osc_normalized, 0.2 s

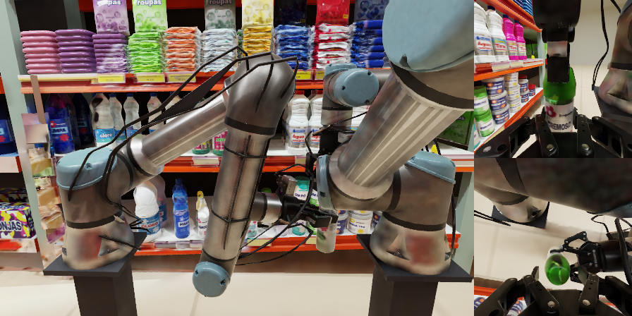R 163 -221 593, 0 2 -100, -20 98 2, 77. L 164 -221 513, 32 -91 -27, -94 -33 -1, 48. Camera -553 -1 866, 97 5 -25, 4 -100 -2

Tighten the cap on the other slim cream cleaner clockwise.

[0.000, 0.000, 0.224, 0.000, 0.000, 0.000, -0.74, 0.000, 0.000, 0.000, 0.000, 0.000, 0.000, 0.80]
